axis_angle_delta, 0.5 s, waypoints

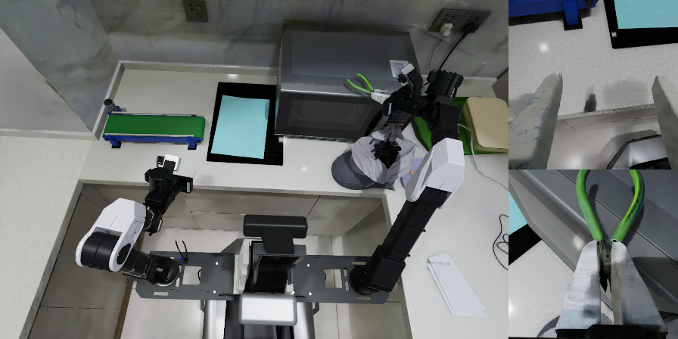R 511 -319 325, 69 60 -41, 66 -75 0, 13. L 306 283 146, 85 -17 -51, -19 -98 0, 65. Camera -105 49 970, 46 0 -89, 3 -100 2

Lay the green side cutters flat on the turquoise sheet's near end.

right position: -4.9 4.0 -0.2; rotation: 0.11 -0.98 0.16 0.7; gripper: 0.0
left position: 0.0 0.0 0.0; gripper: 6.5
